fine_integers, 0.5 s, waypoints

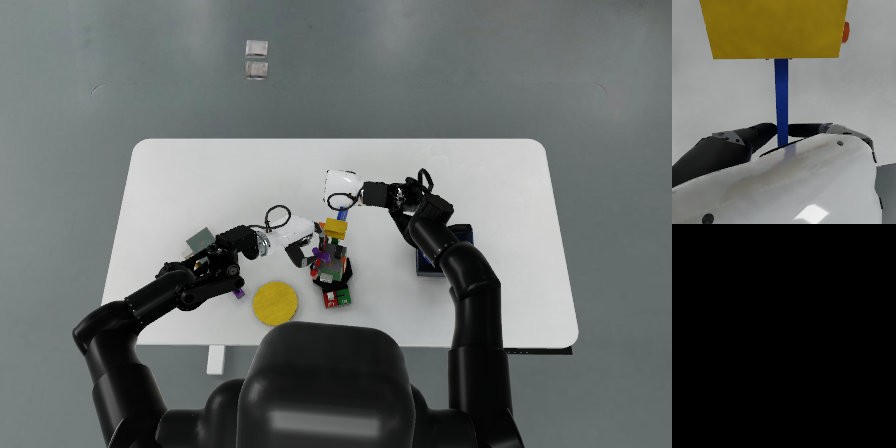R 550 -52 131, 20 -4 -98, 28 96 1, 7, tips -20 121 199, -21 156 219, -32 110 174, -53 115 167, -72 125 156. L 396 10 173, -35 -63 -70, 88 -47 -1, 16, tips 30 117 189, 33 171 200, 39 126 149, 60 131 142, 82 135 135. Camera 15 -40 1221, 40 1 -92, -2 -100 -2
54966,-5244,13076,4113,29096,-231,666,-1976,12093,19852,-2064,15617,21894,-3164,10974,17415,-5292,11525,16719,-7196,12498,15639,39572,1023,17287,22114,13283,-9450,1612,3030,11723,18942,3284,17055,19951,3875,12625,14851,6029,13071,14178,8151,13451,13542

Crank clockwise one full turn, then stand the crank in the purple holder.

54973,-5262,13068,4122,29095,-234,0,-1962,12007,19899,-2065,15589,21889,-3158,10970,17399,-5289,11523,16711,-7196,12498,15639,39769,949,17396,22145,13283,-9387,0,3034,11814,18930,3279,16767,19899,3875,12625,14851,6029,13071,14178,8151,13451,13542
